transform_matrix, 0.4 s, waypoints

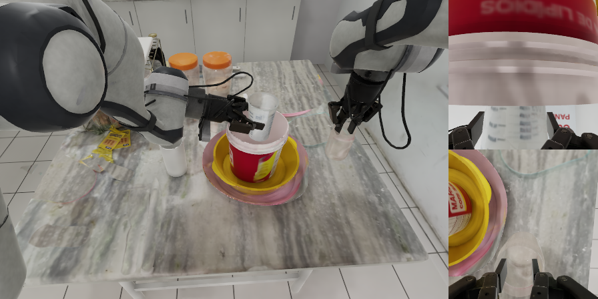R 551 -325 233, 0 1 -100, 10 -100 -1, 35. L 601 -91 233, 8 -95 -30, 100 9 -1, 78. Camera -4 0 717, 70 2 -72, 2 -100 -1
right matrix: 0.995 0.098 -0.002 0.551 0.098 -0.995 0.014 -0.325 -0.001 -0.014 -1.000 0.233; gripper: 0.035
left matrix: -0.035 0.996 0.084 0.601 0.296 0.091 -0.951 -0.091 -0.955 -0.009 -0.298 0.233; gripper: 0.078

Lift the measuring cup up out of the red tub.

right matrix: 0.999 0.035 -0.003 0.540 0.035 -0.999 -0.003 -0.347 -0.003 0.002 -1.000 0.166; gripper: 0.075
left matrix: -0.035 0.996 0.085 0.601 0.297 0.092 -0.950 -0.091 -0.954 -0.008 -0.299 0.233; gripper: 0.038
